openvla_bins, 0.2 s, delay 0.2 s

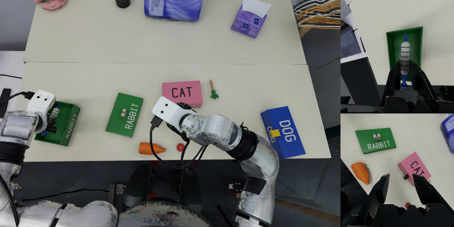R 9 0 563, -32 -22 92, 53 -85 -1, 49. L -391 21 607, -16 -4 99, 94 30 17, 16. Camera 691, 3 -27 -96

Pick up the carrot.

116 142 135 120 129 113 173 124 129 130 128 125 126 0
